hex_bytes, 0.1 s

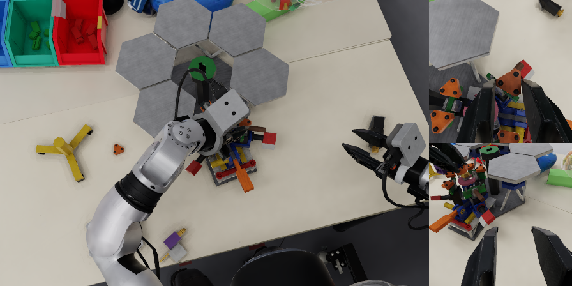R 244 723 240, -74 34 58, 64 7 77, 30. L 48 742 280, 64 63 44, 54 3 -84, 21. Camera 929, 0 95 31, 100 0 0

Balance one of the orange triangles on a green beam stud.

80180A7FB800800800A3F81C7EA8408347387A9FFF
